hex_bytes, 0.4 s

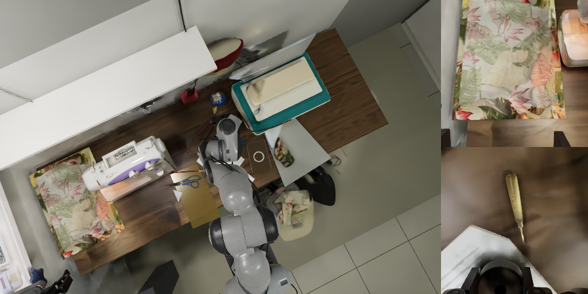R 31 1472 206, 1 100 0, 98 -1 20, 40. L -603 1106 -357, -17 90 41, 91 -1 41, 88. Camera 1489, 0 99 11, 100 0 0

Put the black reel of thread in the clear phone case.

75E8625DC800808800FE9800800800800800800000
